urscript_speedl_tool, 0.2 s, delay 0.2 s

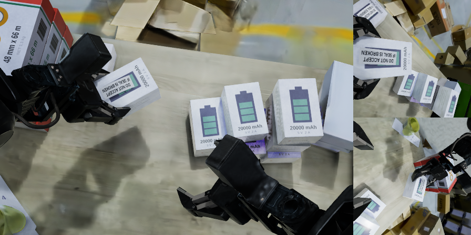R 37 662 119, -58 68 46, 62 1 78, 91. L -118 727 272, 56 78 29, 48 -2 -88, 73. Camera 899, 0 95 30, 100 0 0

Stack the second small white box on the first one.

speedl(in_tool([0.004, -0.002, -0.001, 0.00, 0.00, 0.00]), a=5) # right
rq_move(35) # right
speedl(in_tool([-0.002, -0.134, 0.049, 0.65, 0.01, -0.80]), a=5) # left
rq_move(122) # left
